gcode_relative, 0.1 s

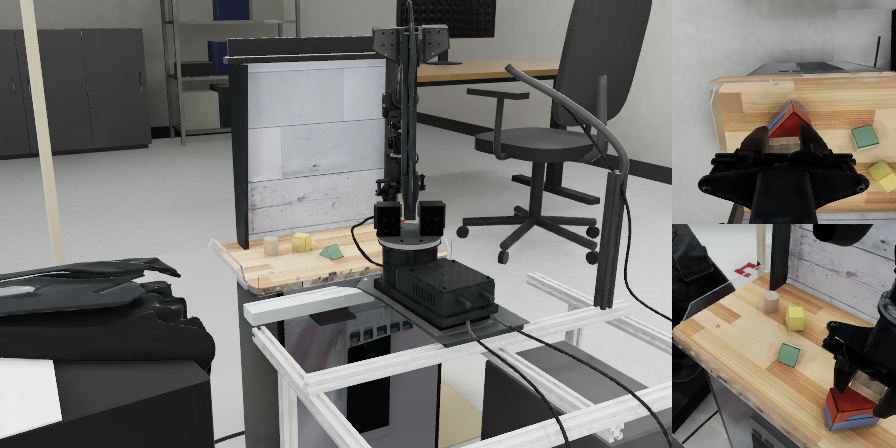R 205 -116 97, 0 -1 -100, 7 100 -1, 29. Camera -836 561 436, 85 -44 -29, -46 -89 -1

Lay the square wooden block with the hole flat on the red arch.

G91 G1 X0.3 Y-0.1 Z-2.5 A0.0 B0.0 C0.0 S17.2
